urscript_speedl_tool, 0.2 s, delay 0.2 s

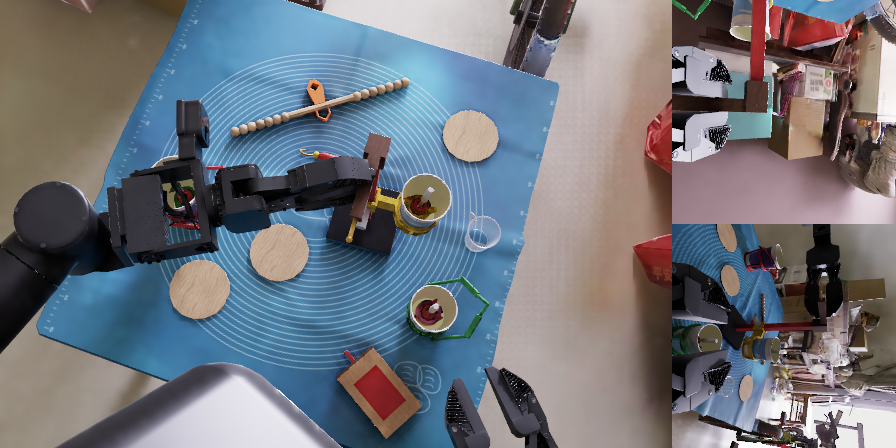R 167 749 19, -32 21 92, 94 0 33, 31. L 30 655 241, 98 0 18, 0 -100 0, 16. Camera 941, 0 96 28, 100 0 0

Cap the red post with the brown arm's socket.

speedl(in_tool([0.000, 0.000, 0.000, 0.00, 0.00, 0.00]), a=5) # right
rq_move(162) # right
speedl(in_tool([0.000, -0.017, 0.000, 0.00, 0.00, 0.00]), a=5) # left
rq_move(255) # left
